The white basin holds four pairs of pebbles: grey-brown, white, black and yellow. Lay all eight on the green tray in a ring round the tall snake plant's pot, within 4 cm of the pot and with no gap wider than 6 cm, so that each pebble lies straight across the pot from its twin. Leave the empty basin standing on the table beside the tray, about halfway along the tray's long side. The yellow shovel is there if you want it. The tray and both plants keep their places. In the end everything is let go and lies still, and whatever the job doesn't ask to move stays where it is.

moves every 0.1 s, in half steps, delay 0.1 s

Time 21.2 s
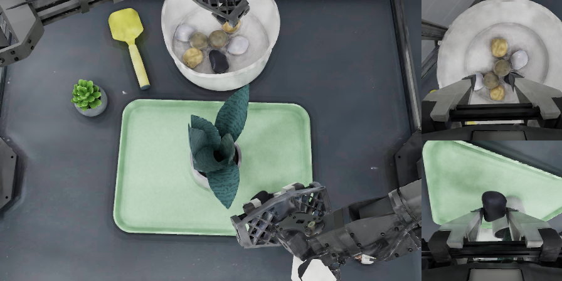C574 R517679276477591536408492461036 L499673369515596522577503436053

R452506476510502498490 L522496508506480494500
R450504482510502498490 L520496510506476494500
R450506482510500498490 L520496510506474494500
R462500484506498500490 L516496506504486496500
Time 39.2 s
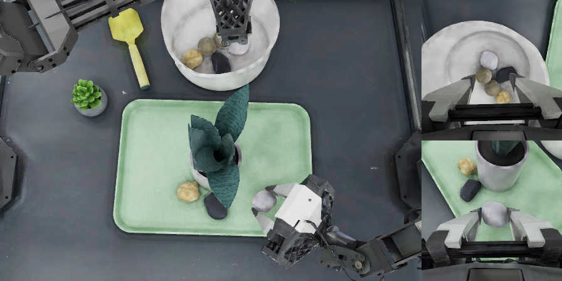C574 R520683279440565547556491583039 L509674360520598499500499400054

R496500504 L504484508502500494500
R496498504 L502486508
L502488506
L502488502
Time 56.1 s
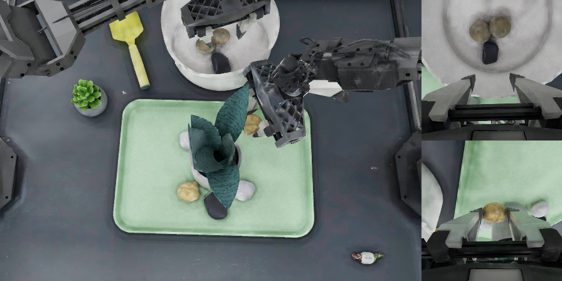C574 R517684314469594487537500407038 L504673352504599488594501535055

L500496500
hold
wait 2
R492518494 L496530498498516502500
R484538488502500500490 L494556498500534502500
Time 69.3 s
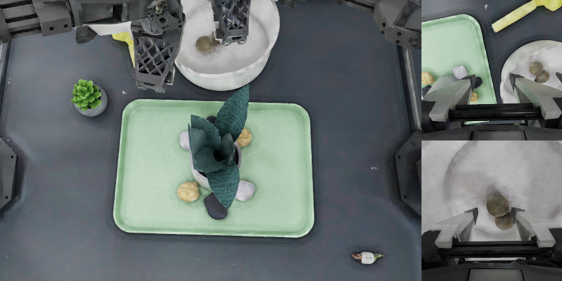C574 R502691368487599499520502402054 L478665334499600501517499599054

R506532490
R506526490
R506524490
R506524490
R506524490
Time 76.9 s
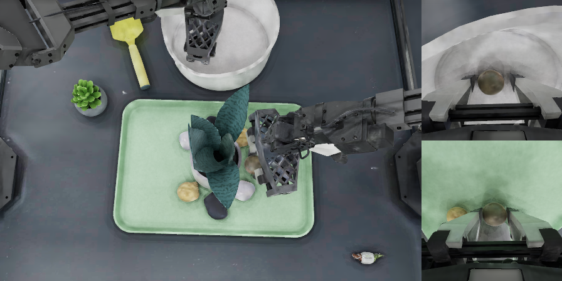C574 R519695297475597495519500402039 L495696362500600501517499599048

R502500500500500500510 L498504498500500502479
L498504498500500500484
L500504500500500500484
L500502500500500500484
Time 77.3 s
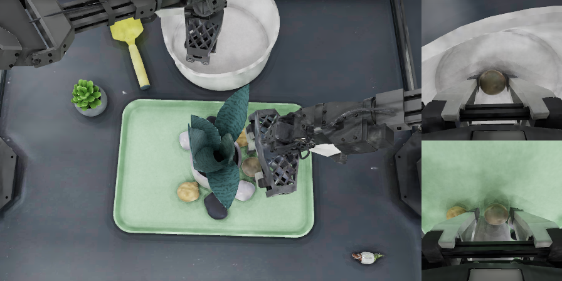C574 R519695297475597496519500402049 L495696362500600501517499599038

L498504498
R512474502 L498476498
R524450504 L498450498
R526446504 L498424494
R522456504 L504400494
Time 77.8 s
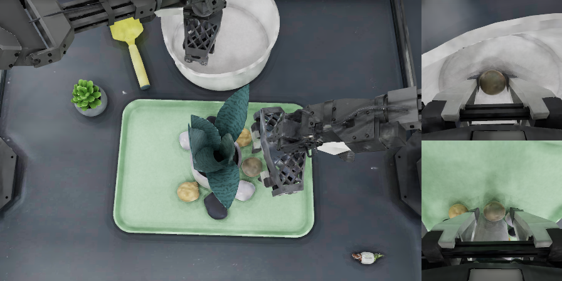C574 R521690296475597495520500402049 L493696361497600499517502599038

R522468506502500498500 L510386486504500490490
R524472506 L508386474504500488490
R524472506502502496500 L502394460502500488490
R526474506 L497408444500500490490
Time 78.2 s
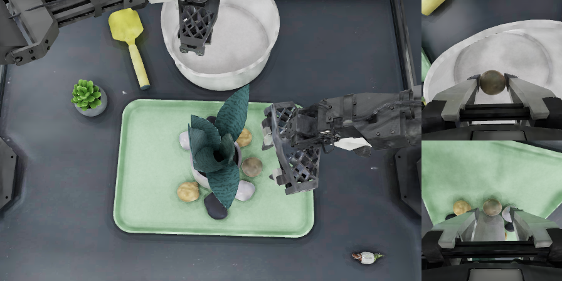C574 R525684296476597496521501402049 L492682359498600499516501599038

R528476506500502494509 L495422430500502490490
R530480506500502494509 L491432426500502488490
R532482506502504492505 L487444422498500486490
R532482506502504492500 L485456420498500488490
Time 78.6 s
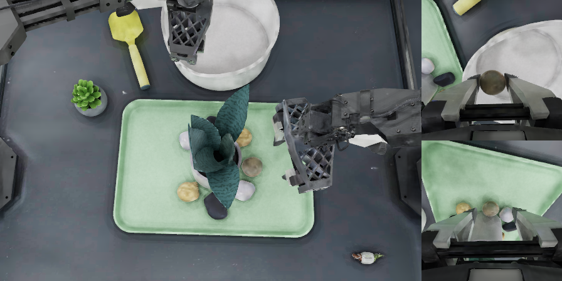C574 R531680296479598496521501402057 L489673348501600497517502599038

R532480506502502492500 L483468420498500488490
R532480506502502492500 L481480420500502488490
R530480506502502490500 L479492420500500488490
R530480504502502490500 L479502422500500490490
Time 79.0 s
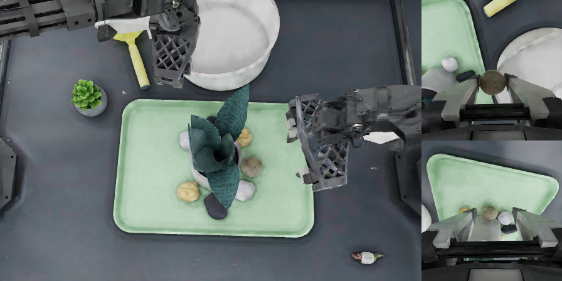C574 R536677297484599497521501402057 L485671336506600496517503599038

R528480504502502488500 L481510422500500490490
R526478504502502490500 L483516424500500490490
R524474504502502490500 L485518424500500490490
R522472504502502492500 L485520424500500492490
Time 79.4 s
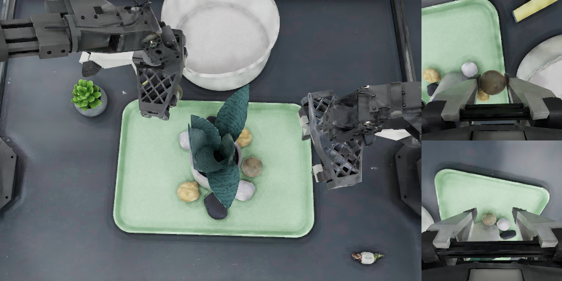C574 R542674297491600498521500402057 L480675323510599496517502599038

R522472504502502492500 L489520422500500492490
R522474504504502492500 L493520420500500492490
R512482502 L497508446
R508484502 L500506450
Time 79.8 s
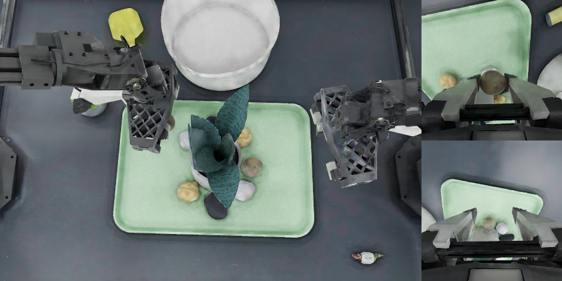C574 R547670297497600500521500402057 L478680311512599497517501598038

R508484502500502498500 L502506454502498494490
R510484502 L502508450
R506488502 L502502462
R504492504502502498500 L504500470
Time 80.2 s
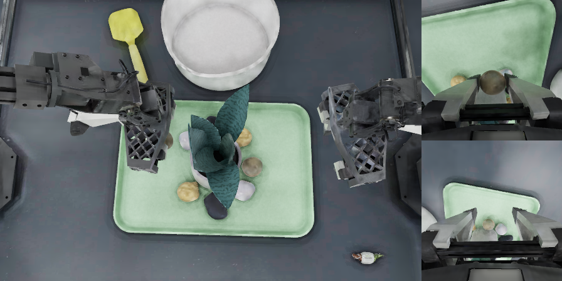C574 R550667297498600500521500402057 L477682304514599498517500599038

R504494502 L504502476
R506492502 L504504472
R504492502500502498500 L504504472500502496490
R502494502 L502504476
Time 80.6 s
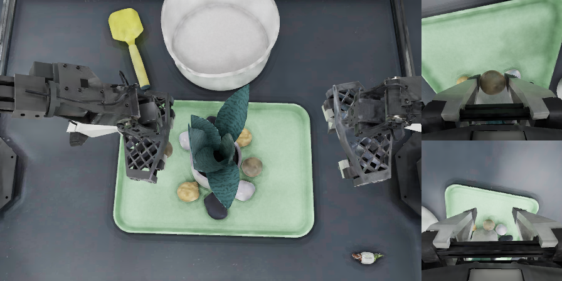C574 R551666298498600501520501402057 L477684300515599498517500599038

R502496502 L502502478
R504496502500502496500 L504502478
R502494502 L504502478500500496490
R500496502 L504500484
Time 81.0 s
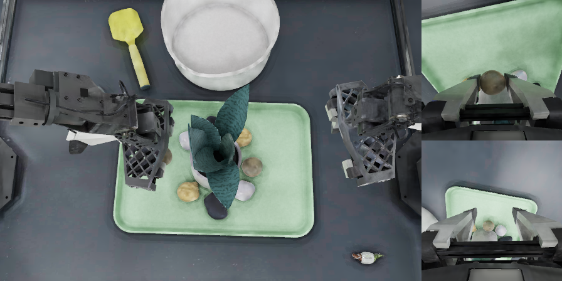C574 R552665297500600500520500402057 L476685297515599498517499599038

R496496502 L502498488
R494496502 L504496492
R494498502 L504494494
R494498502 L504494494
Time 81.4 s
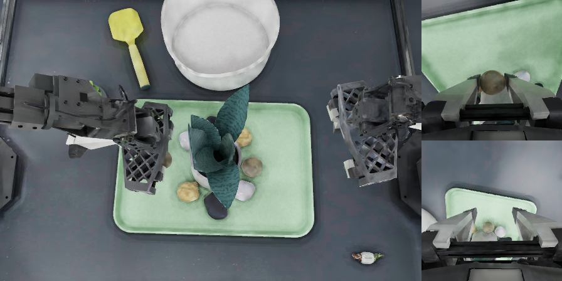C574 R553665297501600500520500402057 L476686296516599498517499599038

R494498502 L504496498
R494498502 L502498496
R496500502
hold
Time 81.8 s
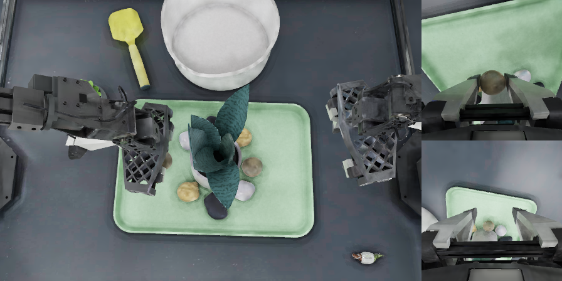C574 R552665297500600500520500402057 L477685296516599498517499599038

hold
hold
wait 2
L512516506
L524534510
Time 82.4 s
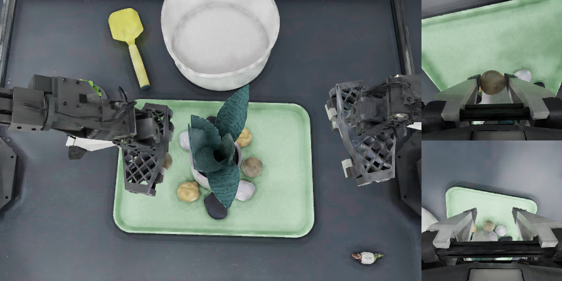C574 R552665297501600500520500402057 L477685296517599498517499599038

L530550508
L528560506
L520548504
L514534504
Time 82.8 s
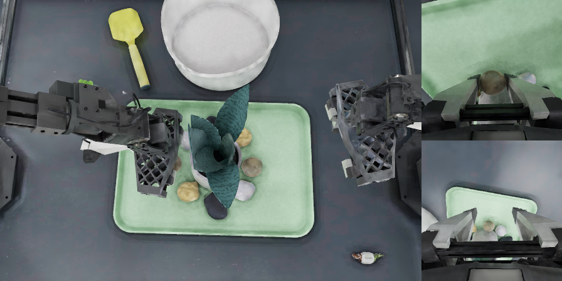C574 R552665297501600500520500402057 L481693296517599498517499599038

L508518504
L504510504
L504506504
L502506504
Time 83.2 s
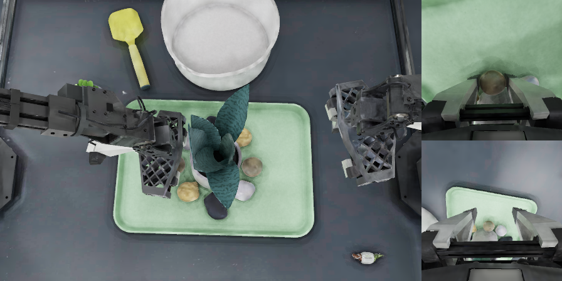C574 R552665298501600500520500402057 L482695296517599498516499599038

L502508504500500500514
L500508504500500502511
L500506502498500502508
hold
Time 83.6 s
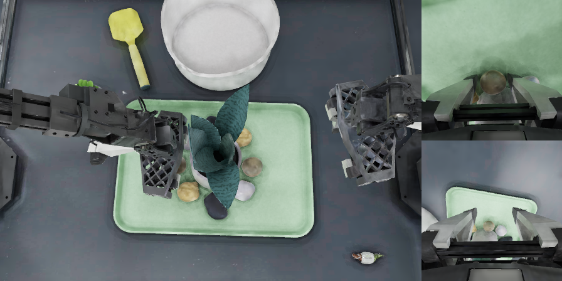C574 R552665298501600500520500402057 L482696296517599498517499599047

hold
hold
L488476504
L478452504
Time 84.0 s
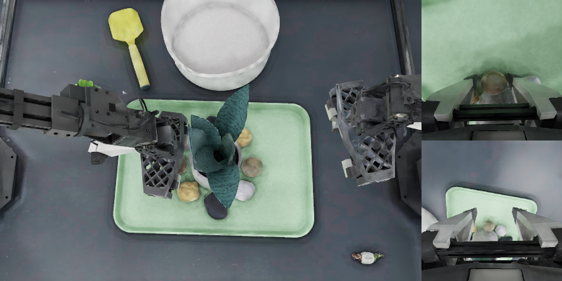C574 R552665298501600500520500402057 L482696296516599497517500599047

L464432504
L454432500
L444442499500500500511
L436452499502500500511
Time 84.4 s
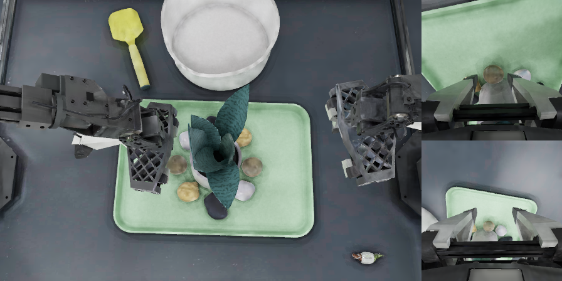C574 R552665298501600500520500402057 L477685297517599497516500599050

L430456499500500500506
L428460497
L430462497
L430460497
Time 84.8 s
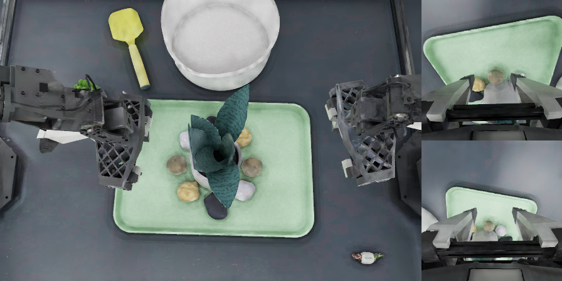C574 R552665298501600500520500402057 L467677297518598498516499599058

L432460497
L430462497
L432462497
L430462497
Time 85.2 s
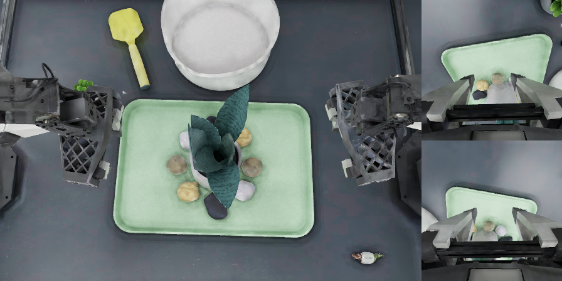C574 R552665298501600500520500402057 L456669297518598498516499599058

L452480496
L474496498
L490508496
L492510498
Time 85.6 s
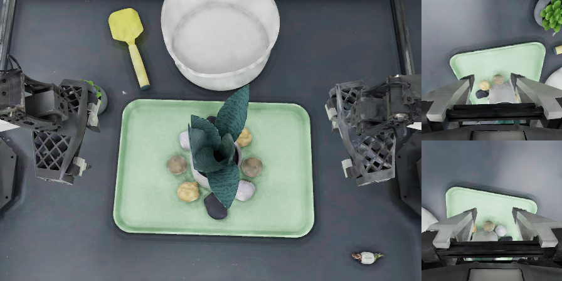C574 R552665298501600500520500402057 L450664296519598498516499599058

L494510498
L494510498
L494508498
L496506498
L498504500
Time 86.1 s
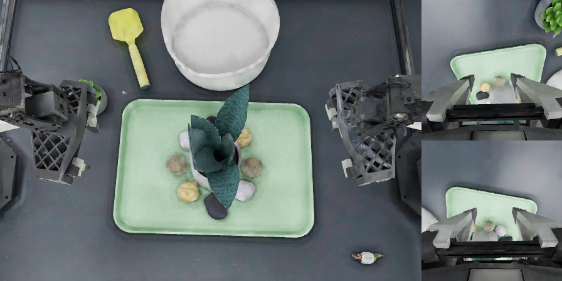C574 R552665298501600500520500402057 L449665296518598498516499599058

hold
hold
hold
hold
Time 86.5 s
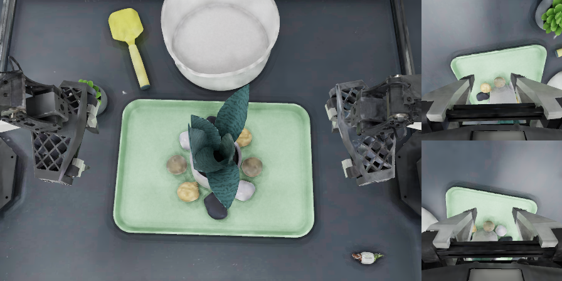C574 R552665298501600500520500402057 L449665296517598498517500599058

hold
hold
hold
hold
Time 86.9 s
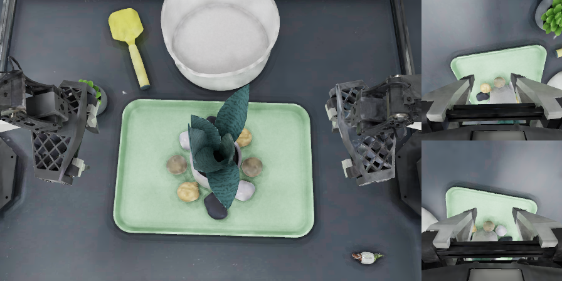C574 R552665298501600500520500402057 L449665296517599498516500599058

hold
hold
hold
hold
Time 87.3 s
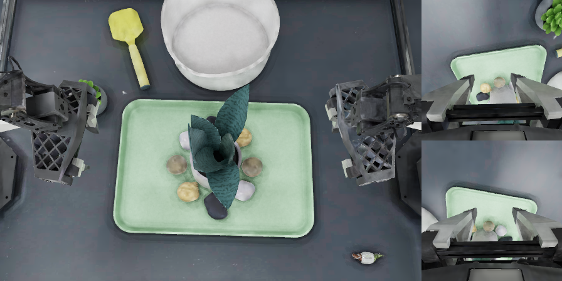C574 R552665298501600500520500402057 L449665296517599498516500599058

done
